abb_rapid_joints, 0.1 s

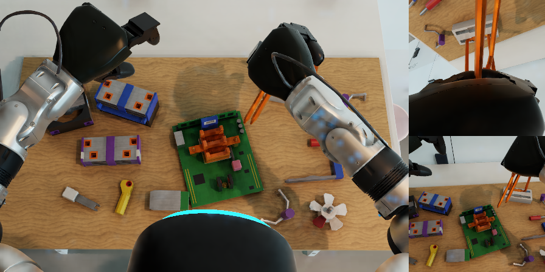R joints -54 -43 52 4 -70 0 17, 409 -88 181, 49 -28 -82, 45 89 -4, 0, tips -29 83 130, -25 88 123, -56 40 57. L joints -42 62 -40 8 21 -14 12, 379 129 224, 41 -39 -82, 56 -60 57, 41, tips 4 58 133, 6 108 136, 43 42 57. Camera 0 0 859, 38 4 -92, 9 -100 -1
T_ROB_R: MoveAbsJ [-53.5,-43.4,52.4,3.8,-70.5,0.4,17.0], vmax, fine, tool0;
T_ROB_R: g_MoveTo 0.0;
T_ROB_R: Set_thumb [-28.7,83.1,130.0];
T_ROB_R: Set_index [-25.1,88.3,122.9];
T_ROB_R: Set_middle [-56.3,40.4,56.8];
T_ROB_L: MoveAbsJ [-42.3,62.3,-39.5,8.3,21.5,-14.3,11.9], vmax, fine, tool0;
T_ROB_L: g_MoveTo 41.3;
T_ROB_L: Set_thumb [4.3,58.4,132.8];
T_ROB_L: Set_index [6.2,108.3,136.0];
T_ROB_L: Set_middle [43.5,42.1,57.1];

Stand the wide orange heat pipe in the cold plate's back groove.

T_ROB_R: MoveAbsJ [-53.7,-51.6,47.1,-0.8,-54.7,-12.1,14.3], vmax, fine, tool0;
T_ROB_R: Set_thumb [-28.7,82.8,130.1];
T_ROB_R: Set_index [-25.2,88.6,123.0];
T_ROB_L: g_MoveTo 46.9;
T_ROB_L: Set_thumb [4.3,58.7,132.7];
T_ROB_L: Set_index [6.2,108.1,135.9];
